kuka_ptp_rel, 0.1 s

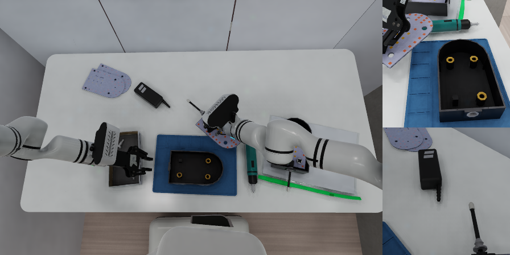R joints 56 90 -160 -82 31 28 48, 423 -26 84, 45 43 -78, 73 -68 5, 12. L joints -71 -72 42 -74 132 50 -18, 263 160 94, -2 -64 -76, -100 2 0, 25. Camera 157 -2 852, 28 4 -96, 2 -100 -3

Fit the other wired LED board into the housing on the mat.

R: PTP_REL {A1 0.93, A2 -1.81, A3 -1.86, A4 -1.69, A5 1.84, A6 -1.81, A7 -1.76}
R: GRIP(0.0)
L: GRIP(26.3)
